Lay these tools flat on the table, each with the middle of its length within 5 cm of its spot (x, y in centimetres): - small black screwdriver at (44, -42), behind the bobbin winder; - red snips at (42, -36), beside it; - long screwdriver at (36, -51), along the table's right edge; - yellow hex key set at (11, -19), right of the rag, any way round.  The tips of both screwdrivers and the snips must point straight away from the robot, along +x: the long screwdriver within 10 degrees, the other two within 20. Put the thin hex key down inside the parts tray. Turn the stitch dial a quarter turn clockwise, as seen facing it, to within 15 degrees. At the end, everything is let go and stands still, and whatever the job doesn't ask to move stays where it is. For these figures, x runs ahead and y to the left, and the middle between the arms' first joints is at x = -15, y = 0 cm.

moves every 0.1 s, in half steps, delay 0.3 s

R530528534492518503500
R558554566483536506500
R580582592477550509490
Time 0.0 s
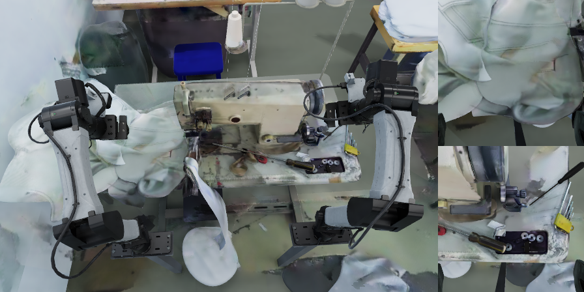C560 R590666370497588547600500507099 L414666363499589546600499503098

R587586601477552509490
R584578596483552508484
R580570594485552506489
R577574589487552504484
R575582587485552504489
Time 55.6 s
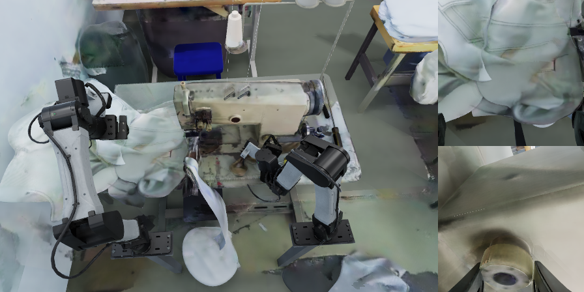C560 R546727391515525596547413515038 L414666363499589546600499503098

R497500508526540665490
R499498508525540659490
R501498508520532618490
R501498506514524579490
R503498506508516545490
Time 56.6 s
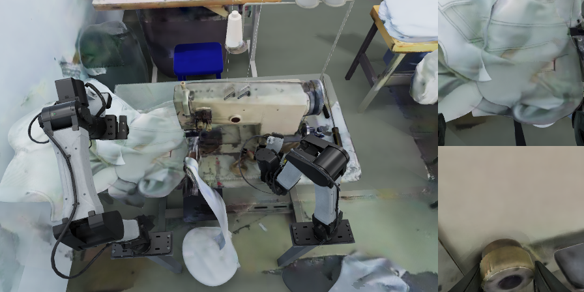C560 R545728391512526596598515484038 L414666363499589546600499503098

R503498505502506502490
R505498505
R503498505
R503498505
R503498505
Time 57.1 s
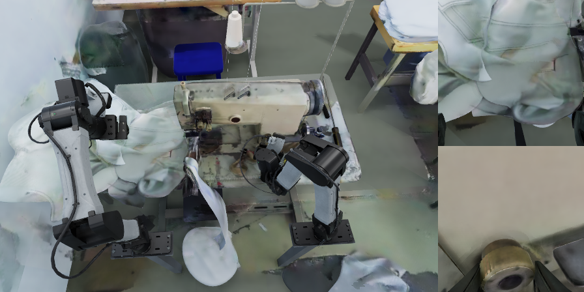C560 R545728391512526596596520483038 L414666363499589546600499503098

R503498505500504498514
R503498505500504498508
R505498505501504496508
R506506499499500494500
R506506499497500494500
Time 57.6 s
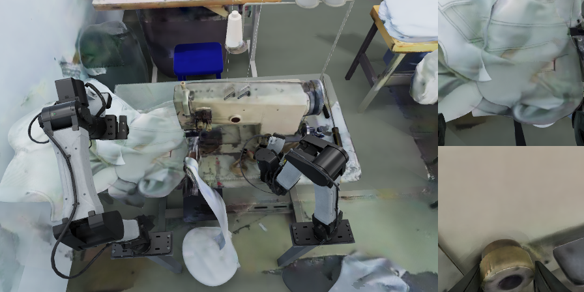C560 R544727392514524596596522481048 L414666363499589546600499503098

R506506499497500494500
R506506499497500494500
R506510471491500489500
R504516442488500486500
R479528414477482479500
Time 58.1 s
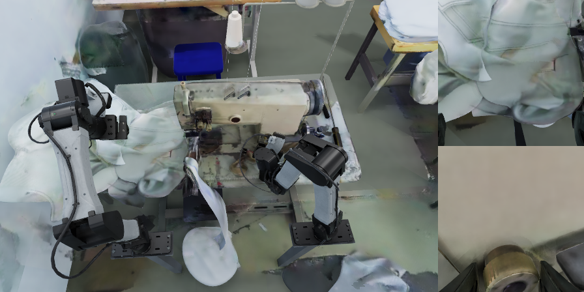C560 R544727392514524596596522481047 L414666363499589546600499503098

R456538395470462472500
R452540409462450467500
R460542426458444464500
R471540444457442462500
R475540448455438460500
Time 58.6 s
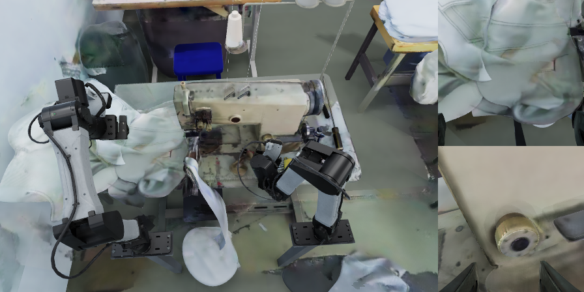C560 R540727382509529595598516486046 L414666363499589546600499503098

R480540453455436460500
R484538455455434460500
R484532457456432464506
R479524459458432466506
R480518455460430470505
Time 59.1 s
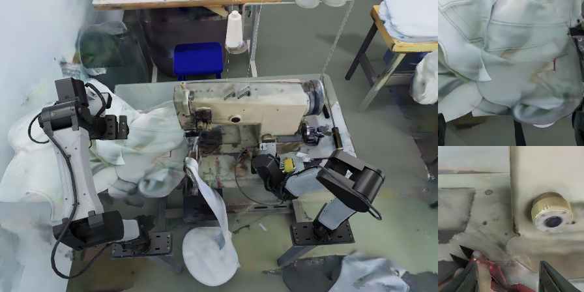C560 R535727377488548587599500513046 L414666363499589546600499503098

R482516451459430472500
R487514446461428475500
R490512442461428477500
R490508442464428479500
R491504444466428481500
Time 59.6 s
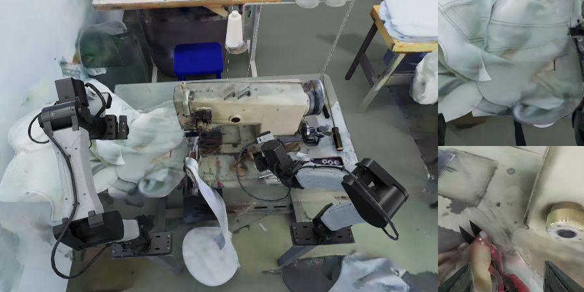C560 R535725377475564573592493539053 L414666363499589546600499503098

R493506449470430486506
R493508451471432490506
R494520455473434492500
R494530457473436494500
R497536465474446497500
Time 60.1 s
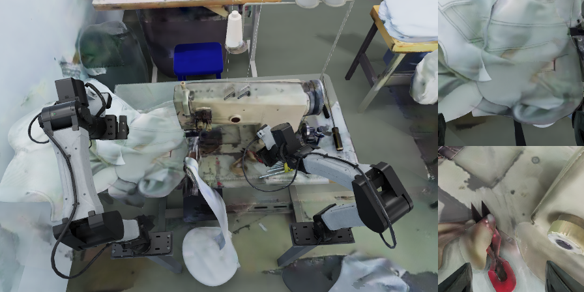C560 R537722376464577553576491564057 L414666363499589546600499503098

R498532473476454501500
R490522470481464504500
R484512466487472506500
R477506459489476507500
R479504459491478507500
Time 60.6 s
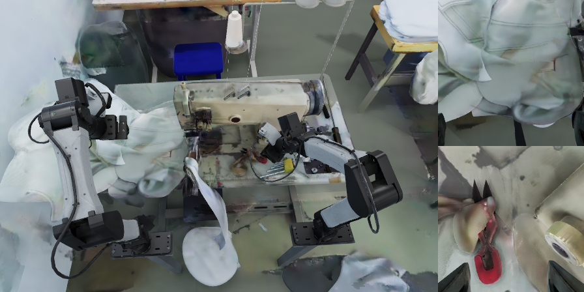C560 R541726379460584535560496580059 L414666363499589546600499503098

R479504461491480507500
R479504463491482509500
R482502467491486507500
R487502474493490507500
R491502481495494503500
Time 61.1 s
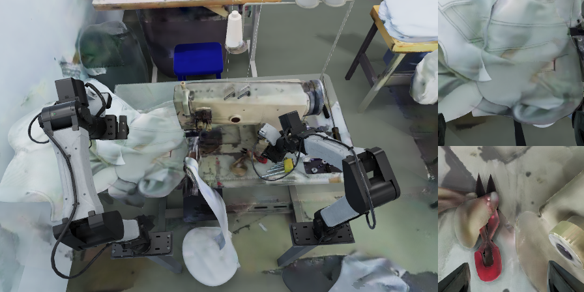C560 R541727377458585532556497583059 L414666363499589546600499503098

R494500487
R497502492
R503502496
hold
hold
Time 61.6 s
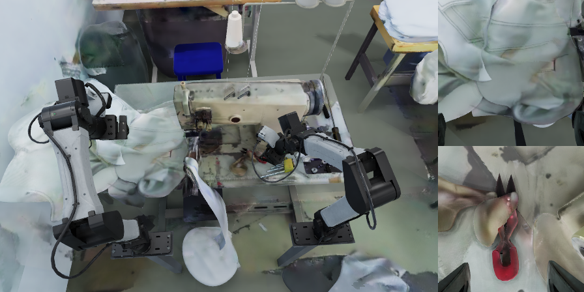C560 R538726374453584527551501586059 L414666363499589546600499503098

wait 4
R497518508504504501500
R492538511506508503500
R492548511506508503500
R494548515504506501500
R496540518504504501500
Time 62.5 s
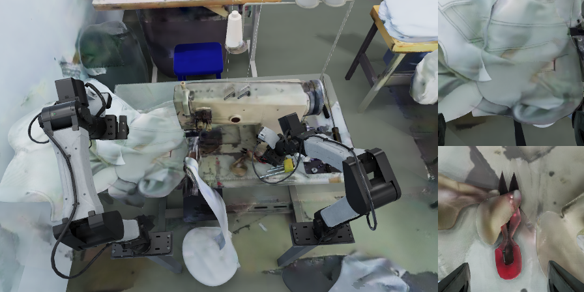C560 R539728373453584527552501586059 L414666363499589546600499503098

R496536518
R498534512502504500500
R499534508
R499524508
R499518508
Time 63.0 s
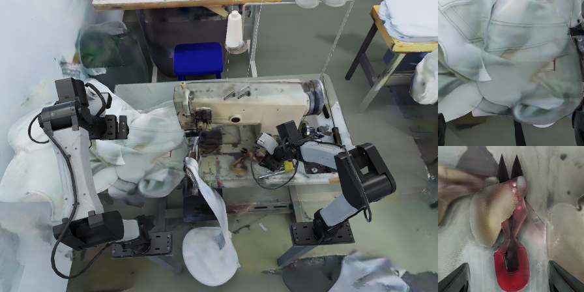C560 R538737373453584528553501585059 L414666363499589546600499503098

R499512510
R499510510
R499510508
R499508506
R499506504498502498460
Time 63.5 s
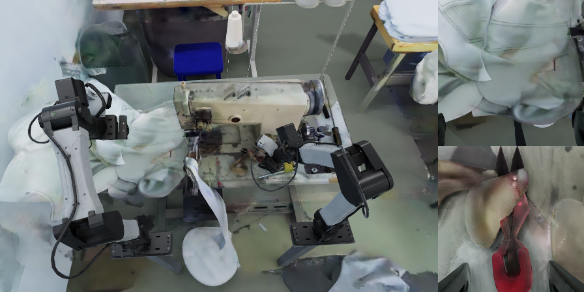C560 R538738373453584529553501585059 L414666363499589546600499503098

R499502504498502498460
R499500504500500498460
R499500504500500498473
R499500504500500498473
R499500504500500498473
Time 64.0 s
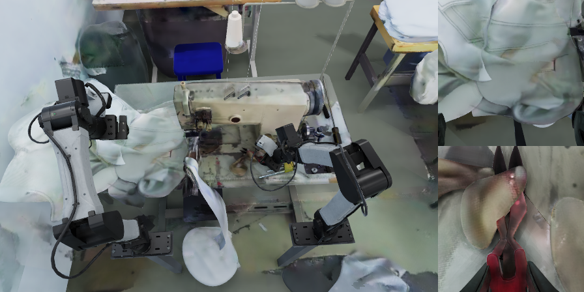C560 R538740373454584528554501584027 L414666363499589546600499503098

R503490494494500497490
R508480483489500494490
R503454492494500497490
R499428504504500503490
R495434509507500505490
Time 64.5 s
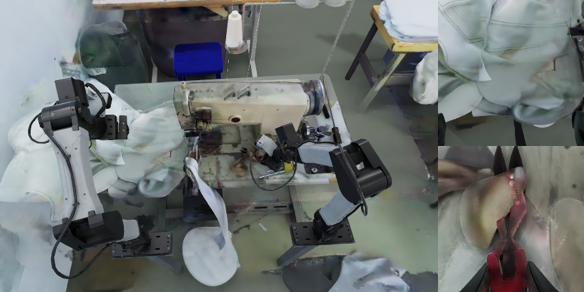C560 R539739373455585527554502584027 L414666363499589546600499503098

R495454507507500505490
R500480498
R501490494
R501488496
R500486498
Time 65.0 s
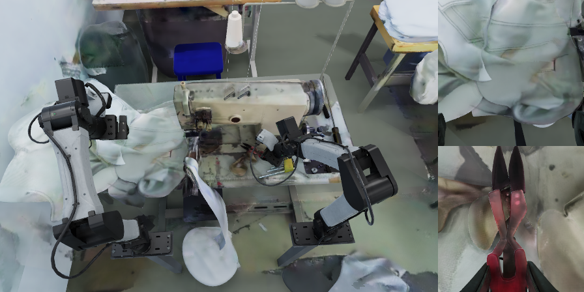C560 R538732374455585528554501584027 L414666363499589546600499503098

R498486500
R498488502
R498494502
hold
hold
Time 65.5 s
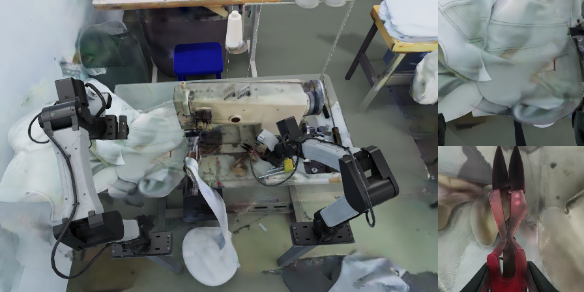C560 R538731374455584529554500584027 L414666363499589546600499503098

R537478467493500507490
R576458432486500512490
R609444424490508515490
R617450425492512513490
R613470439491514507490
R614482451491518505490
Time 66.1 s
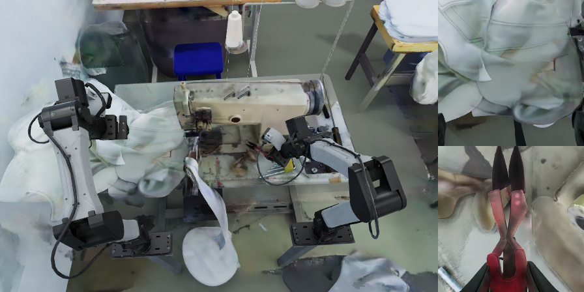C560 R549722370452581532559503581027 L414666363499589546600499503098

R619492470490524503490
R625490489494528501490
R625486517496530499490
R626488537496532501490
R619492561495532503490
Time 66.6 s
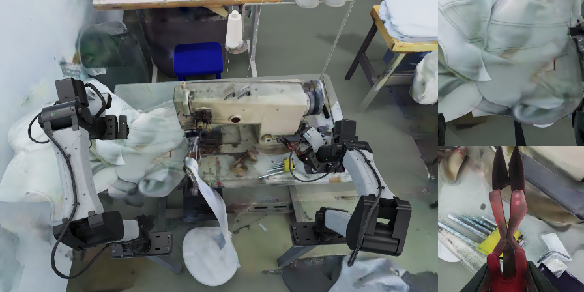C560 R576715365459581543577506563027 L414666363499589546600499503098

R613494576497534504490
R589496601501530506490
R574498623503530506490
R558504641503528506490
R546510652501526504490
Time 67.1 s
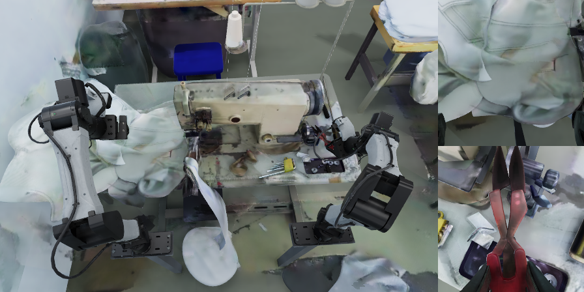C560 R601713377469581549590509542027 L414666363499589546600499503098

R525522655499524504490
R513532655499524504490
R496550647495524503490
R485562641492522503490
R474568630490520501490
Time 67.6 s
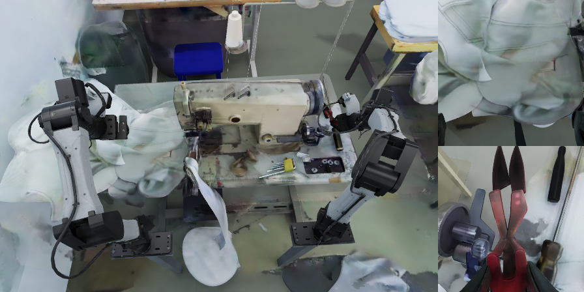C560 R608715405472580554595513530027 L414666363499589546600499503098

R470570619490520499490
R464562600494516497490
R464554590499512496490
R480554558501508496490
R498558532499508496490
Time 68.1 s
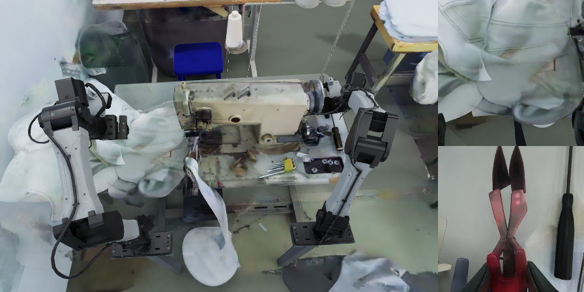C560 R600726430475582551596517521027 L414666363499589546600499503098

R509558511499506496490
R511558506497506495490
R510556501497504495490
R508556497494502497490
R508550497494502497490
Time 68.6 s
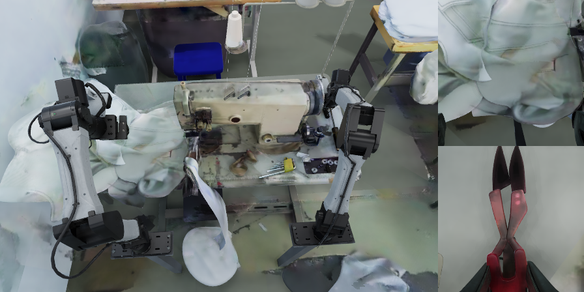C560 R595731436476582552597516519027 L414666363499589546600499503098

R506544497494502497490
R506540497
R506540497
R506540497496502497534
R506540497496502497534
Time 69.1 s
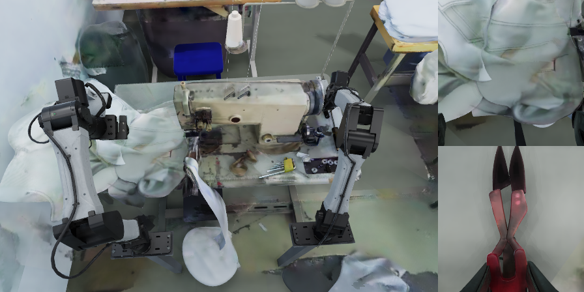C560 R596733436476582551597516519027 L414666363499589546600499503098

R506536497494502497529
R505526497
R504510499
hold
R502494502
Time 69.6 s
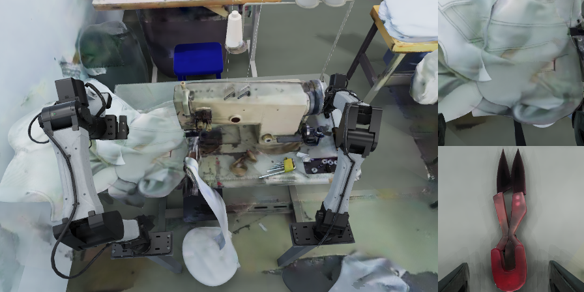C560 R596737436477584550597516518060 L414666363499589546600499503098

R500494500
R500494500
R500494500
R500494500
R500496500
R500496500
R500494500
R500496500
R500496500
R500496500
R500496500
R500496500
R500496500
R498480502498500502500
R495462503494500501500
R492442517500498502500
R488430529505496505500
R517438480501504508500
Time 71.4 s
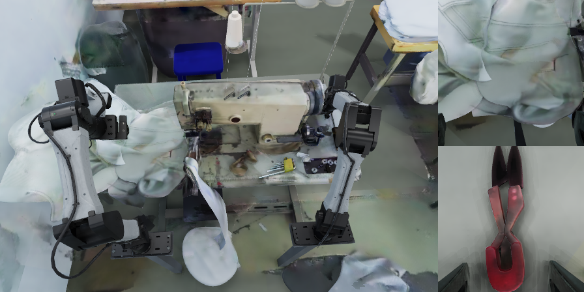C560 R596738436478585548597516517060 L414666363499589546600499503098

R544446429494512515500
R549446377488522516492
R550436357488530516492
R522434352488532513487
R499440357488530511492
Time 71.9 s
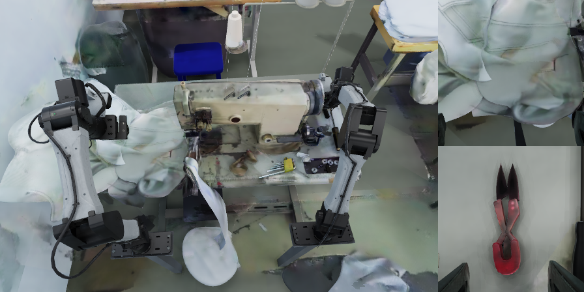C560 R600728433477584549597518514058 L414666363499589546600499503098

R483464354485530506488
R484484349482532502492
R482510348478534497487
R482524350477536493491
R468542366475532489488
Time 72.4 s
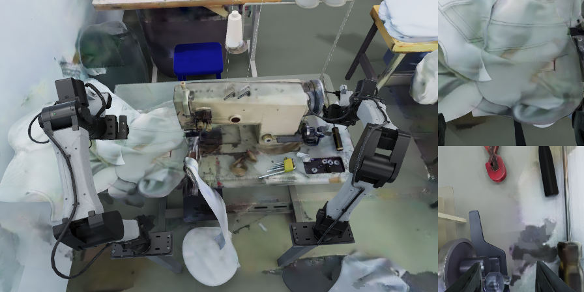C560 R603715400483587547597524492037 L414666363499589546600499503098

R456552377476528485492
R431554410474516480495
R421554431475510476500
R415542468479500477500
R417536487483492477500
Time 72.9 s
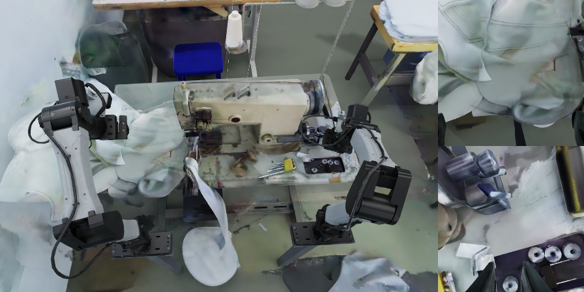C560 R594722373495593536596515475021 L414666363499589546600499503098

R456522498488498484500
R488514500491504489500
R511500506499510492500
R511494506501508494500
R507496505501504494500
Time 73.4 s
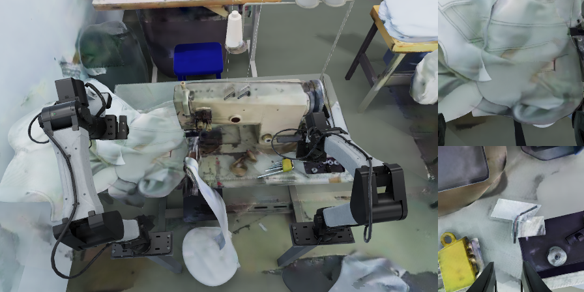C560 R577728369501597526598504482021 L414666363499589546600499503098

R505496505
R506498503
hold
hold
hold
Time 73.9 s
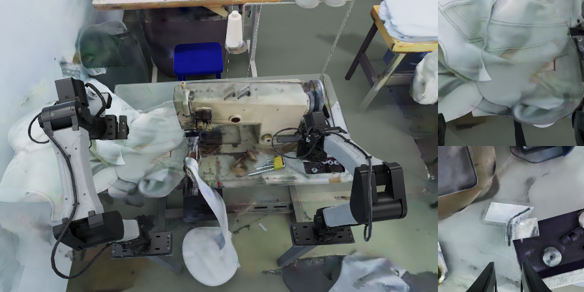C560 R579727370504596527598501479021 L414666363499589546600499503098

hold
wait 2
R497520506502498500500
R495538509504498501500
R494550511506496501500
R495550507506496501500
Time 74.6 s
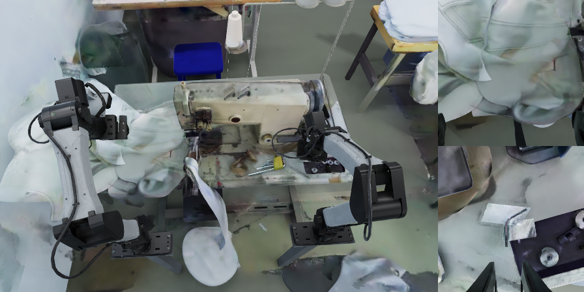C560 R579728370505596526598500479021 L414666363499589546600499503098

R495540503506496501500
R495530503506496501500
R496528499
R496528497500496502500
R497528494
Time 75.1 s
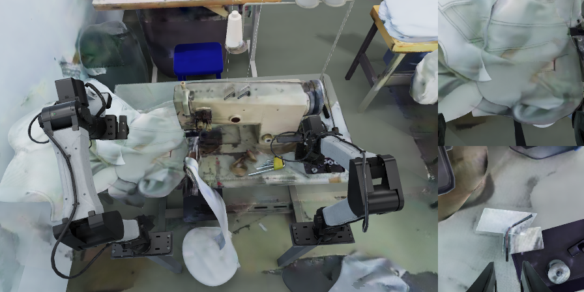C560 R579735371505596527598501479021 L414666363499589546600499503098

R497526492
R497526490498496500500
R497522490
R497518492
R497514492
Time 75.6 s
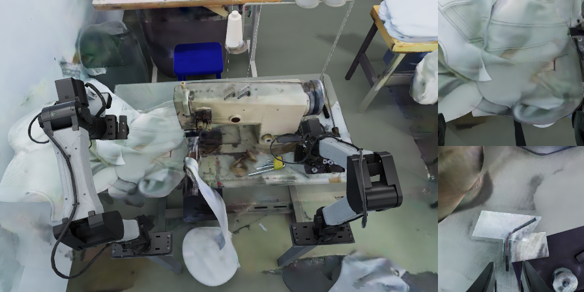C560 R579739371505596527598501479021 L414666363499589546600499503098

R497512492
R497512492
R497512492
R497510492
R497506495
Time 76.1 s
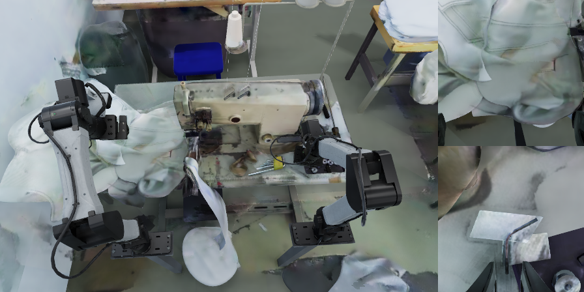C560 R579740371505596527598501479021 L414666363499589546600499503098

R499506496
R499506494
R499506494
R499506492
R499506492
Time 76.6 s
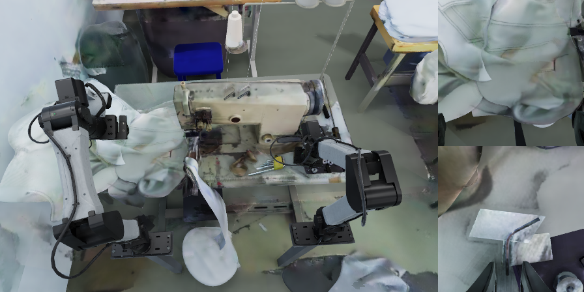C560 R579740371505596527598500480021 L414666363499589546600499503098

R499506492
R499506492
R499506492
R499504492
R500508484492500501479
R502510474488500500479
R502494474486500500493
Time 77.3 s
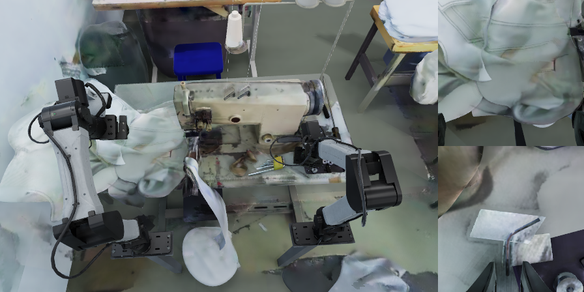C560 R579740371505596528598501480021 L414666363499589546600499503098

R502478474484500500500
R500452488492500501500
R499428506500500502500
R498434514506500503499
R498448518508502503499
